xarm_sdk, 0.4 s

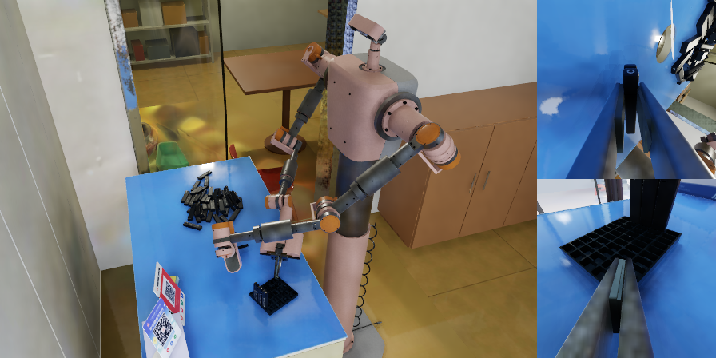R 444 264 26, 46 80 -40, 87 -50 0, 0. L 548 96 26, -27 -69 -67, 4 -70 71, 9. Camera 825 1243 1141, -28 -78 -56, -94 34 0
right.set_servo_cartesian([444.0, 264.4, 25.7, 179.6, -66.7, 60.5])
right.set_gripper_position(0)
left.set_servo_cartesian([548.0, 96.2, 26.2, 133.4, 12.6, -9.5])
left.set_gripper_position(102)

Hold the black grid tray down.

right.set_servo_cartesian([444.4, 262.2, 22.9, 180.3, -66.3, 59.7])
left.set_servo_cartesian([548.2, 94.1, 23.1, 133.2, 12.4, -9.6])
left.set_gripper_position(228)
